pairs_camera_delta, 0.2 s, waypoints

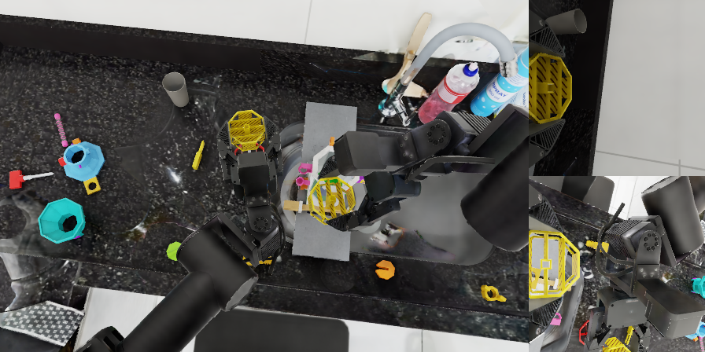R 107 40 654, -49 33 81, -14 -94 31, 71. L -36 -105 791, -13 -82 55, 99 -13 4, 71. Camera 884, 0 -31 -95

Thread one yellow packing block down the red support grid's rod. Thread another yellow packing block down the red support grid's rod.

R: position x=+0 y=+0 z=+0 grip=-16 | L: position x=+0 y=+1 z=+4 rotation rx=+0.0 ry=+0.0 rz=+0.0 grip=-15
